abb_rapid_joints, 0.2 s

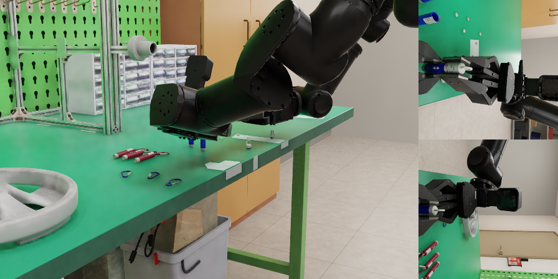R joints -48 -24 116 -58 -69 -53 24, 410 61 98, 19 98 0, 98 -19 0, 13. L joints -15 30 -34 -69 18 -13 -66, 411 74 62, 2 -95 -32, -100 -2 0, 13. Camera -173 1087 297, 51 -83 -22, -85 -53 0
T_ROB_R: MoveAbsJ [-47.5,-23.7,115.6,-58.1,-68.7,-53.3,24.2], vmax, fine, tool0;
T_ROB_R: g_MoveTo 12.5;
T_ROB_L: MoveAbsJ [-14.8,29.9,-34.4,-69.1,17.7,-12.8,-66.2], vmax, fine, tool0;
T_ROB_L: g_MoveTo 12.6;

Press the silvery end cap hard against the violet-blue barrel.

T_ROB_R: MoveAbsJ [-47.5,-23.7,115.6,-58.1,-68.7,-53.3,24.4], vmax, fine, tool0;
T_ROB_R: g_MoveTo 0.0;
T_ROB_L: g_MoveTo 26.8;
